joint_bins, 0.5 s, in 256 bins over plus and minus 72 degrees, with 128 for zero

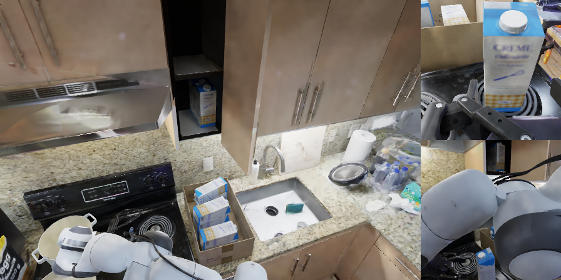R joints 68 68 -21 -53 -12 60 -33, 387 363 163, -12 -92 -38, -99 13 0, 86. Camera -253 157 1198, 81 -15 -57, -18 -98 -1

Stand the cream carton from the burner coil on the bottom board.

130 120 127 107 126 139 131 255
